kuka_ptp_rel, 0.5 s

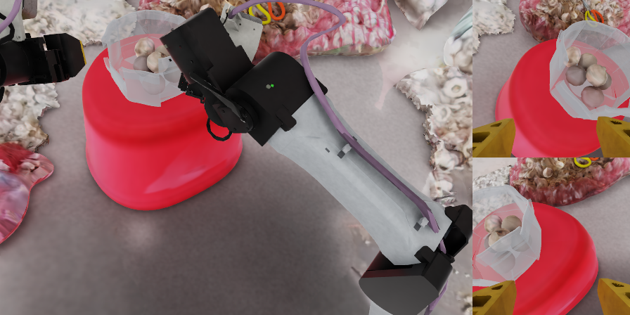R joints 46 111 125 -62 33 49, 397 -13 414, 78 3 -62, -15 -96 -25, 60. L joints -2 89 98 -48 15 -9, 426 238 422, 74 -30 -61, -15 -95 28, 60. Camera -4 5 870, 48 -8 -88, -4 -100 6

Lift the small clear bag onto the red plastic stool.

R: PTP_REL {A1 0.06, A2 0.36, A3 0.53, A4 -0.30, A5 0.36, A6 0.24}
R: GRIP(60.1)
L: PTP_REL {A1 0.06, A2 0.05, A3 0.00, A4 0.04, A5 0.03, A6 0.03}
